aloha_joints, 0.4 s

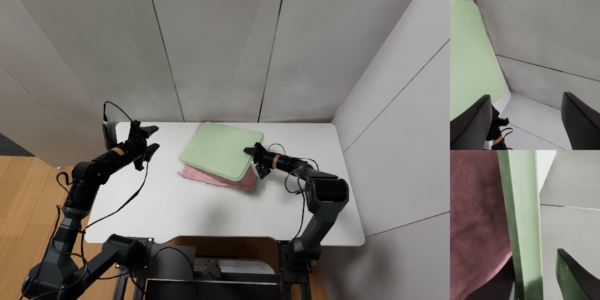R joints 1 108 -46 -76 -54 -56, 384 -129 151, 48 79 -38, 19 33 92, 30. L joints -10 58 -64 -25 42 -69, 296 189 404, 77 -44 -46, 46 -13 88, 60. Camera -95 -45 1032, 49 1 -87, 2 -100 0
[-0.174, 1.005, -1.115, -0.428, 0.732, -1.196, 0.60, 0.018, 1.877, -0.801, -1.318, -0.937, -0.985, 0.30]

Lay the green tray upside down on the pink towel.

[-0.173, 1.005, -1.115, -0.428, 0.732, -1.196, 0.60, 0.031, 1.953, -0.776, -1.427, -0.696, -0.958, 0.51]
